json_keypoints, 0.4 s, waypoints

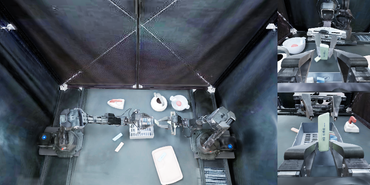R 114 -145 115, 4 99 -15, 100 -4 3, 20. L 114 -95 154, 5 -99 -11, -100 -5 1, 39. Camera -211 -2 1252, 44 0 -90, 1 -100 1
{"right": {"points": [109.1, -263.8, 133.3, 94.0, -144.6, 114.1, 134.1, -146.1, 115.3]}, "left": {"points": [107.9, 24.5, 167.9, 84.4, -96.1, 154.5, 143.6, -93.0, 154.1]}}

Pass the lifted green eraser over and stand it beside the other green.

{"right": {"points": [109.0, -263.9, 133.3, 104.0, -145.1, 114.3, 124.0, -145.8, 114.9]}, "left": {"points": [106.8, 9.8, 169.5, 81.9, -110.8, 158.1, 142.0, -108.2, 157.5]}}
